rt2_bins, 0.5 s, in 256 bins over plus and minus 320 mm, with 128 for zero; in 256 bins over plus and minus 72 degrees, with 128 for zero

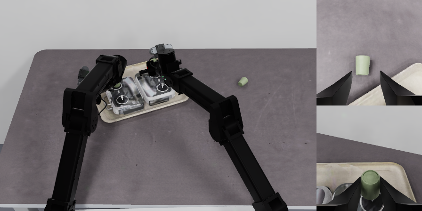R 651 29 115, 86 32 -39, 35 -94 -1, 26. L 525 289 64, 26 64 -72, 96 -12 24, 41. Camera -392 40 979, 68 -2 -73, -2 -100 0

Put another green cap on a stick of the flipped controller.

0 128 128 128 128 128 128 202 128 128 128 128 128 128 140
